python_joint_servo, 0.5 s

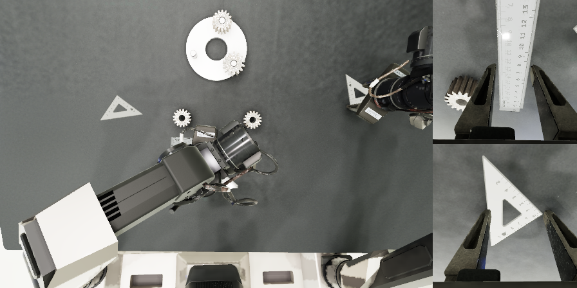R joints -5 110 -103 56 2 117, 411 -337 12, 0 0 -100, -86 51 0, 55. L joints -58 121 -110 59 22 42, 288 25 37, 4 0 -100, -100 8 -4, 38. Camera 380 -3 563, -16 1 -99, 1 -100 -1
right.servo_j([-0.084, 1.912, -1.800, 0.973, 0.043, 2.048])
right.gripper.move(0.055)
left.servo_j([-1.008, 2.109, -1.915, 1.035, 0.387, 0.735])
left.gripper.move(0.038)

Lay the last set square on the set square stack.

right.servo_j([-0.084, 1.909, -1.823, 1.008, 0.044, 2.048])
right.gripper.move(0.041)
left.servo_j([-0.905, 1.984, -1.871, 1.084, 0.347, 0.779])
left.gripper.move(0.041)
